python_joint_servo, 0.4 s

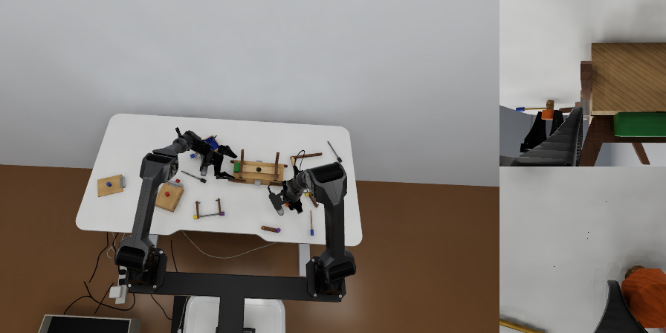R joints 20 127 -51 -13 13 -86, 301 -202 37, 2 -1 -100, 89 46 2, 43. L joints -10 154 -109 -58 59 -59, 442 48 69, -3 -77 -64, 100 -4 0, 99. Camera -146 -27 1200, 47 0 -89, 5 -100 2
right.servo_j([0.343, 2.223, -0.891, -0.234, 0.232, -1.503])
right.gripper.move(0.043)
left.servo_j([-0.181, 2.683, -1.906, -1.014, 1.030, -1.031])
left.gripper.move(0.099)

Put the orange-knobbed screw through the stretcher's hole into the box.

right.servo_j([0.342, 2.201, -0.886, -0.219, 0.248, -1.522])
right.gripper.move(0.000)
left.gripper.move(0.100)
